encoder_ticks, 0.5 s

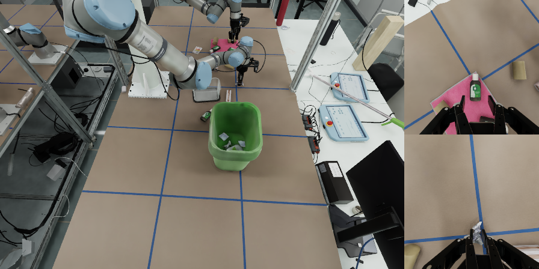R joints 38 -21 42 -73 115 68, 619 6 31, 0 0 -100, -12 -99 0, 27. L joints -56 -112 -89 -107 -125 -17, 590 404 105, 9 -6 -99, -53 -85 0, 61. Camera 425 -1125 1021, -4 57 -82, 100 5 -1
2482,1808,2523,1222,3355,2822,27,1412,777,1037,827,631,1851,61

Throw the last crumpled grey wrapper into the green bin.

2491,1799,2561,1187,3359,2819,8,1412,777,1037,827,631,1851,60
